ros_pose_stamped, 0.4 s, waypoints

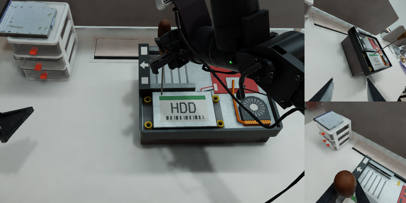R 398 -34 316, 68 55 -50, 63 -78 0, 23. L 297 240 213, 71 -64 -29, -31 -65 69, 44. Camera -11 -3 701, 57 -1 -82, 0 -100 2
right_pose: {position: {x: 0.3976, y: -0.0336, z: 0.3164}, orientation: {x: -0.816, y: -0.286, z: -0.473, w: 0.168}}
right_gripper: {position: 0.0234}
left_pose: {position: {x: 0.2967, y: 0.2397, z: 0.2126}, orientation: {x: 0.802, y: 0.031, z: 0.427, w: 0.417}}
left_gripper: {position: 0.0439}

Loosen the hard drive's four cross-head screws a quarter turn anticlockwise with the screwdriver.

right_pose: {position: {x: 0.4004, y: -0.0133, z: 0.3130}, orientation: {x: -0.822, y: -0.267, z: -0.479, w: 0.155}}
right_gripper: {position: 0.0000}
left_pose: {position: {x: 0.2966, y: 0.2395, z: 0.2125}, orientation: {x: 0.802, y: 0.030, z: 0.427, w: 0.417}}
left_gripper: {position: 0.0442}
